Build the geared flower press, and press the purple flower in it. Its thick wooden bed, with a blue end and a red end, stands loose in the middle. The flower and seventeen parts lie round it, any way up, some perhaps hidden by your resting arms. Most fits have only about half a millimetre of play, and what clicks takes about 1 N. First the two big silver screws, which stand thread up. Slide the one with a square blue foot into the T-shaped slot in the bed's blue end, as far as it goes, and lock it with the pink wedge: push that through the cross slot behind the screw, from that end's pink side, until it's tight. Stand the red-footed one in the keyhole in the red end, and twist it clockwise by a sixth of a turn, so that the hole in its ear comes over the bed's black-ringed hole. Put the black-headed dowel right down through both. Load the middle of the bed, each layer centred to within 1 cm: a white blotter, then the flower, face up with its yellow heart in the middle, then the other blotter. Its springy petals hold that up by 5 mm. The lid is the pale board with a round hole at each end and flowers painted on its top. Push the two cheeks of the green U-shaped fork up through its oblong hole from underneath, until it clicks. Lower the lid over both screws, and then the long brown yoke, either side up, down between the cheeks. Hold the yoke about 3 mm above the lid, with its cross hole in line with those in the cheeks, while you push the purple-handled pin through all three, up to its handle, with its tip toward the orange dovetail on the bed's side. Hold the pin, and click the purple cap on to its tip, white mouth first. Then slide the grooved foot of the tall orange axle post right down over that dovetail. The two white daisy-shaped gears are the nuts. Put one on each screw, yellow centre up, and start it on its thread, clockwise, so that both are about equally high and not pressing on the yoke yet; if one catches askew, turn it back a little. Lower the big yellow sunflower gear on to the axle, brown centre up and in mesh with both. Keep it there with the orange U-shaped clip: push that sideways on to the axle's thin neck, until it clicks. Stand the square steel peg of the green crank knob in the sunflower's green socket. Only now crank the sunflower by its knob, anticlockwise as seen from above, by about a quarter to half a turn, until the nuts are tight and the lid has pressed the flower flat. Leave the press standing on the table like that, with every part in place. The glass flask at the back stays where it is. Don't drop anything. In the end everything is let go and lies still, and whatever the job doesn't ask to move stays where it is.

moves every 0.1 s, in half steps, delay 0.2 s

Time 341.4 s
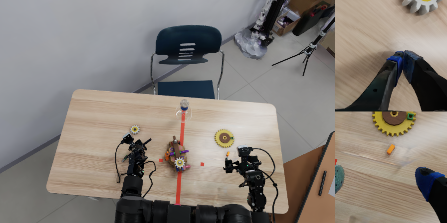C564 R578779328487574566599504515076e581738243 L466812356491572569578462550000e463749277

L509510463
L509510465
L507510471
L504510480
L502512480e491500489
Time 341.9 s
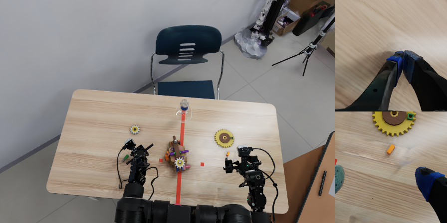C564 R578779328487574566599504515076e581738243 L468812351491571570578461549000e463751270

L504512476e491500485
L504510472
L503510470
L502510474
L500510482
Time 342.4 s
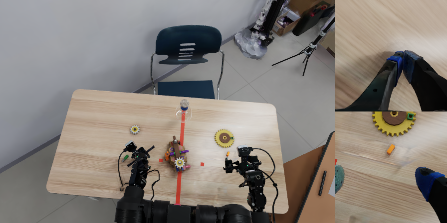C564 R578779328487574566599504515076e581738243 L469812348491570571578461549000e463751268

L499512486
L499512488
L499510486
L500500500500500500500
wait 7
L498486496
L495472492
L497456488502500502540
L499446488504502504540
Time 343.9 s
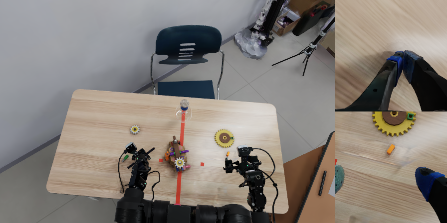C564 R578779328487574566599504515076e581738243 L469811345491572569577461551000e462751265

L501464494504502502529
L496484500504502502510
L496492504
L497490506
L497490508
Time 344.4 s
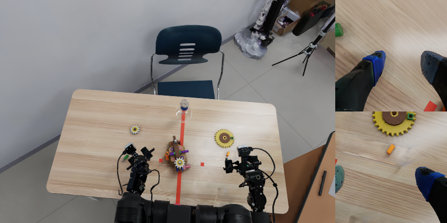C564 R578779328487574566599504515077e581738243 L469806343491572569577462550039e460750261

L499490508
L497492506
L498494504
L498496502
L500498502
hold
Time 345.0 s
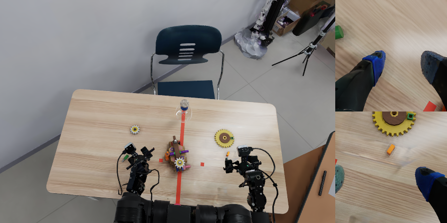C564 R578779328487574566599504515077e581738243 L469805343491571569578461550039e459750262

hold
L492494521
L484486542
L477478562
L474474573
L476474568500500498500
L482478552
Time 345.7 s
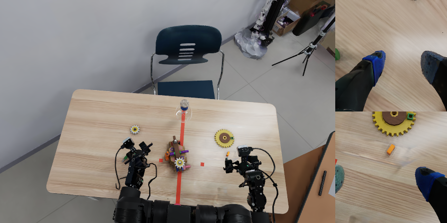C564 R578779328487574566599504515077e581738243 L466803352491572569578462549039e459750268

L486486543e513496539
L491496537e519496536
L495500533
L503498530
L498498524
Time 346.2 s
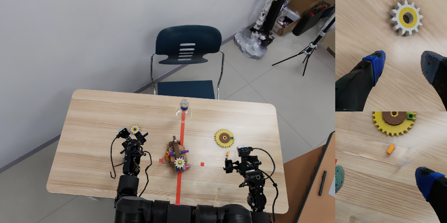C564 R578779328487574566599504515077e581738243 L462800362492572569578462549039e459748278

L500498520
L501498512
L501502510
L501508512
L501510512
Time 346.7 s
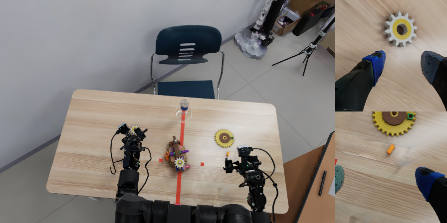C564 R578779328487574566599504515077e581738243 L461800366492572569578462549039e460746283

L503506512
L503502508
L504500504
L504500502
L504502500
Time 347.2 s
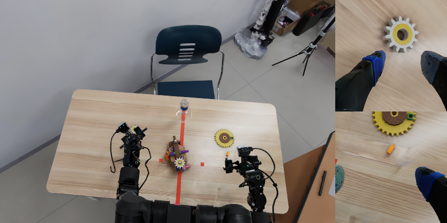C564 R578779328487574566599504515077e581738243 L460801368491572569578462549039e460745286

L504502502
L504502500
L504500500
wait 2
L501508508500500500460
L499518516500500500460
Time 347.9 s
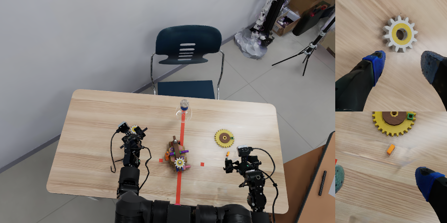C564 R578779328487574566599504515077e581738243 L460802368492572569578462549039e461745286

L499514512500500500475
L499510512500500500495
L499510512
L499512510
L499510510
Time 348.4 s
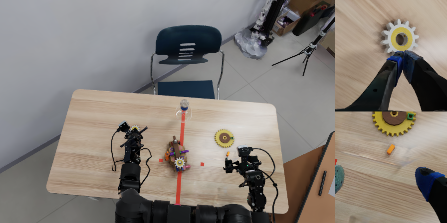C564 R578779328487574566599504515077e581738243 L460806371492572569578462549000e462743291

L499510508
L501508506
L500508504
L500510504
L500506502
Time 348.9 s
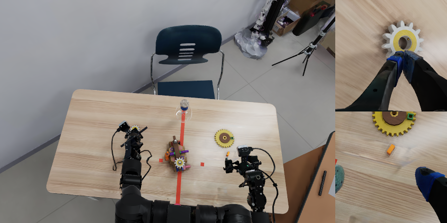C564 R578779328487574566599504515077e581738243 L460808372492572569578462549000e464741295

hold
hold
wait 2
L500504500
hold
L500504498
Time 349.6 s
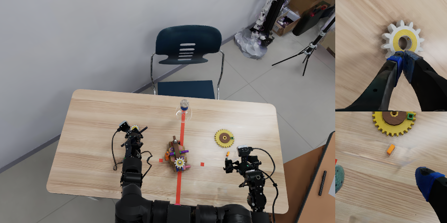C564 R578779328487574566599504515077e581738243 L460809373492571570578461549000e464739297

hold
L500508496
L500508496
L502508496
L502506496
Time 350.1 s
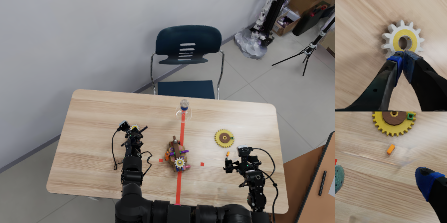C564 R578779328487574566599504515077e581738243 L460809374491571570578461549000e465739297

L500506480498498500500
L501508464
L504514455
L502520454
L506518457
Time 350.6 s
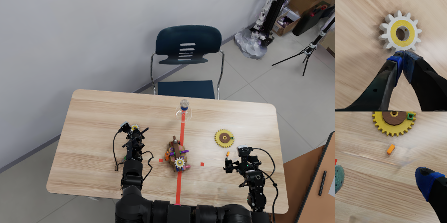C564 R578779328487574566599504515077e581738243 L462809370492571570578461549000e464743292

L510514459
L510514459
L513514461
L511514461
L511512461
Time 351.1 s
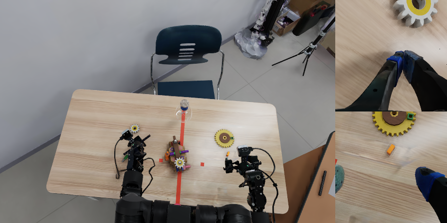C564 R578779328487574566599504515077e581738243 L464812361491571570578462549000e464748282

L509514461
L508512459
L505510469
L506510471
L505510469e490502479
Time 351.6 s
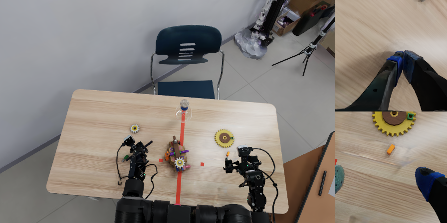C564 R578779328487574566599504515077e581738243 L467812355491570571578461548000e464750274

L505512469e488502479
L502516478
L496516476494500501500
L498516472494500501500
L501516468492500501500
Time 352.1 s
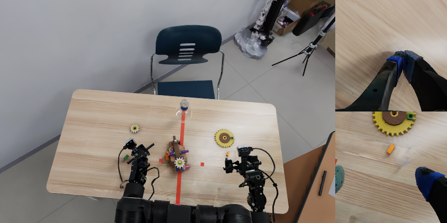C564 R578779328487574566599504515077e581738243 L469812352492569572578460548000e463750271

L501516468492500501500
L501516470494500501500
L500516474494500501500
L496514478492498501500
L496514482492498501500
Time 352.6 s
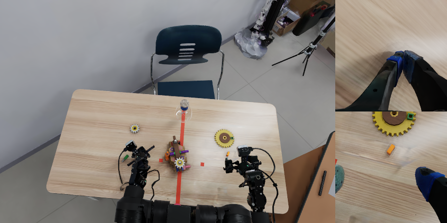C564 R578779328487574566599504515077e581738243 L469812349491569572578460548000e463751268

L497514484494500501500
L500500500500500500500
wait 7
L498488496
L495472492
L497458486502500502540
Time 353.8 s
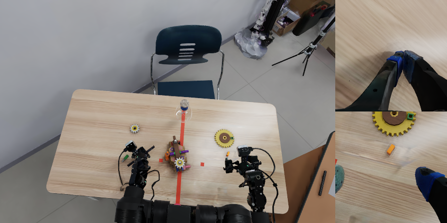C564 R578779328487574566599504515077e581738243 L469812348491570571577460549000e462751267

L496452482502500504540
L499472486500502502529
L498490496502502502510
L496498498
L496498500
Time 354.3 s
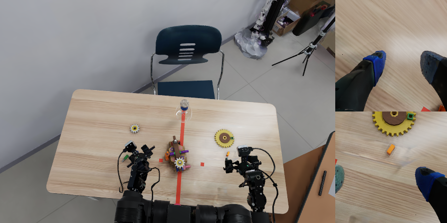C564 R578779328487574566599504515077e581738243 L470805346491570571577460549039e461750263

L496498502
L496498502
L498496502
hold
hold
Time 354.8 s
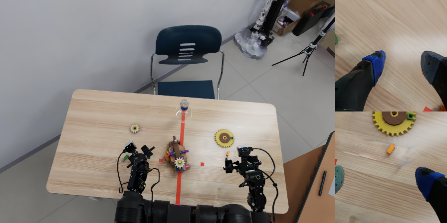C564 R578779328487574566599504515077e581738243 L470805346491570571578460549039e460750262

L516486501500510504500
L532474501501520508500
L563452505505536514500
L581436507506546520500
L597432507508554521500e493498515
L597434511508556523500e502500524
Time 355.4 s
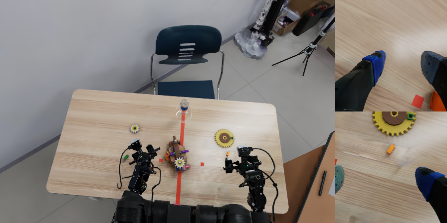C564 R578779328487574566599504515077e581738243 L480797344501569573590468529039e458750264

L603444511508558523500
L611450510510560521500
L594468514508550519500
L578486517507542515500
L552500518505526510500
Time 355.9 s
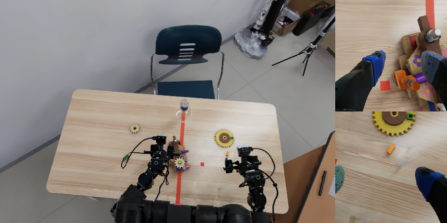C564 R578779328487574566599504515077e581738243 L503787344524567571597488479039e457749270

L535506513503514506500e523502516
L517504509500506502500e517502507
L508500503
L500498504
hold
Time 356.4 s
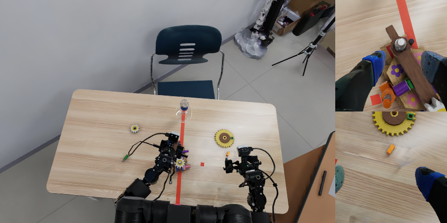C564 R578779328487574566599504515077e581738243 L509788346530567568594494465039e460749276

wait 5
L505512508
L509522513502502500500
L509522511
L507518509
L505516508
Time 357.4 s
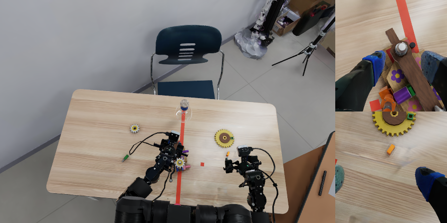C564 R578779328487574566599504515077e581738243 L510791348530566569594494465039e462749277

L505514508
L505512506
L505512506
L503512506
L502512504
